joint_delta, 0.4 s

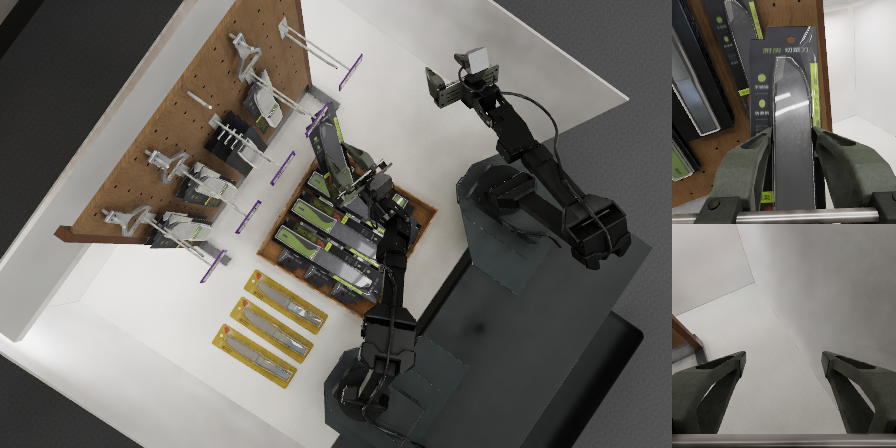R joints -29 -37 60 3 10 3, 288 -433 272, 75 -35 -56, -48 -87 -9, 69. L joints -66 26 16 -61 -62 51, 371 -127 278, 97 -26 0, -26 -95 -18, 38. Camera 251 54 1436, 3 -4 -100, -82 -57 0

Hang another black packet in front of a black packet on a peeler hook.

R500500500500500500501 L481578417492310449462
